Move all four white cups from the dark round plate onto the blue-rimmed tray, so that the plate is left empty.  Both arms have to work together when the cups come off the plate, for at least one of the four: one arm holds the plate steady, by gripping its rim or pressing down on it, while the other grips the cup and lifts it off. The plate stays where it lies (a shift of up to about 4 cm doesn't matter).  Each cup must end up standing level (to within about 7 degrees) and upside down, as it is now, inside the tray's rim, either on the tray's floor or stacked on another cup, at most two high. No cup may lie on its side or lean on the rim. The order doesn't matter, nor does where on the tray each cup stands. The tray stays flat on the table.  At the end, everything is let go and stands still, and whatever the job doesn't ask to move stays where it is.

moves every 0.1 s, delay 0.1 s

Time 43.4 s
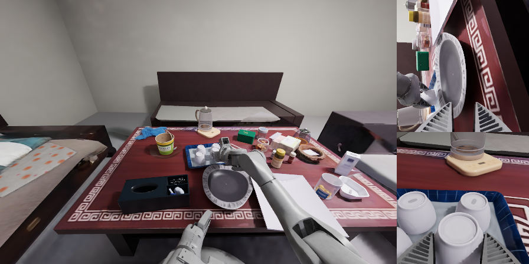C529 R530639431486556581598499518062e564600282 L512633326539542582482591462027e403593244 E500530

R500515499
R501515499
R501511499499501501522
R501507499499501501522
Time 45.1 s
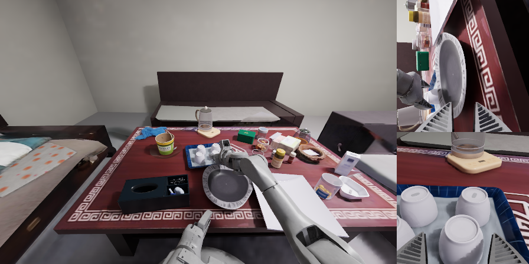C529 R532636424486556582598499518083e565603277 L512633326539542582482591462027e403593244 E500530

R508469457
R506476462
R504481469
R503488479
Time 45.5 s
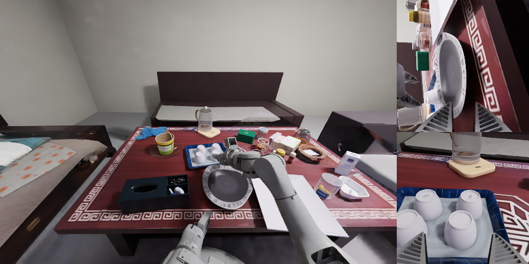C529 R534626411486556582598499518083e566605271 L512633326539542582482591462027e403593244 E500530

R502492487
R501497494e507500500
R501499498e508499501
R502499501
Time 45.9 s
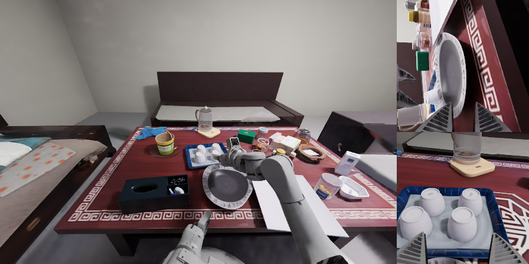C529 R535623406486556581598499518083e567606268 L512633326539542582482591462027e403593244 E500530

hold
hold
hold
hold
hold
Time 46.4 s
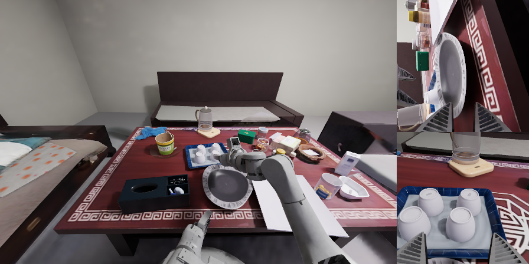C529 R535623406486556581598499518083e568606268 L512633326539542582482591462027e403593244 E500530

hold
hold
hold
hold
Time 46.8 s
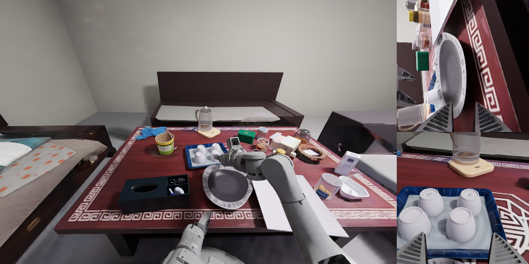C529 R535623406486556581598499518083e568606269 L512633326539542582482591462027e403593244 E500530

hold
hold
hold
hold
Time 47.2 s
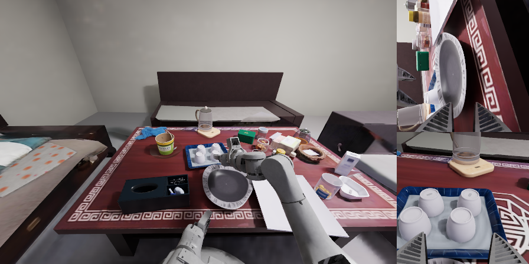C529 R535623406486556581598499518083e568606269 L512633326539542582482591462027e403593244 E500530

hold
hold
hold
hold
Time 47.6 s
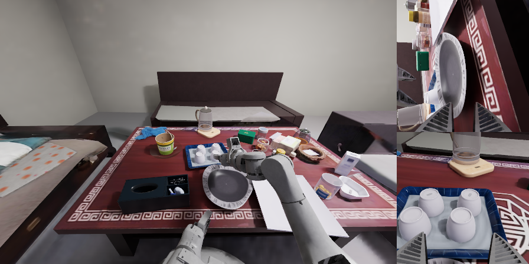C529 R535623406486556581598499518083e568606269 L512633326539542582482591462027e403593244 E500530

done
